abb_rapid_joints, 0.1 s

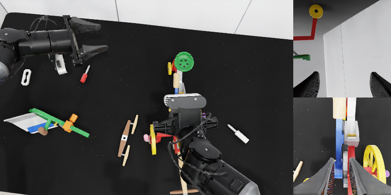R joints 50 88 -60 -48 41 72, 327 -71 151, 70 12 -71, 17 -99 -1, 17. L joints 5 119 -94 -79 67 -69, 502 158 175, 39 -86 -33, 92 39 7, 61. Camera 103 -8 800, 36 3 -93, 9 -100 0
T_ROB_R: MoveAbsJ [50.1,88.5,-60.2,-47.8,40.5,71.6], vmax, fine, tool0;
T_ROB_R: g_MoveTo 16.9;
T_ROB_L: MoveAbsJ [4.5,118.7,-93.9,-78.8,66.8,-68.9], vmax, fine, tool0;
T_ROB_L: g_MoveTo 61.0;

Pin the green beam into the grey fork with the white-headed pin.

T_ROB_R: MoveAbsJ [52.9,84.8,-61.1,-44.8,46.2,69.1], vmax, fine, tool0;
T_ROB_R: g_MoveTo 17.2;
T_ROB_L: g_MoveTo 60.3;
